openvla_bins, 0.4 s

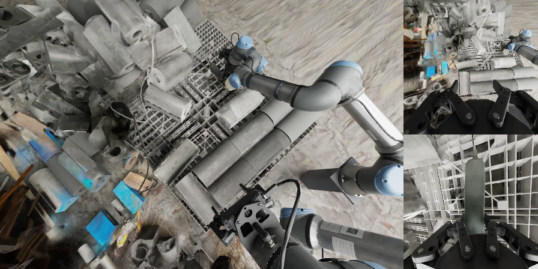R 139 -361 1252, -27 35 90, 78 -47 42, 51. L 68 165 505, -31 -19 93, 80 -59 15, 88. Camera 1204, 1 -22 -97

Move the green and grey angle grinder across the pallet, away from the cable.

132 125 133 128 128 130 33 128 128 128 128 128 128 255
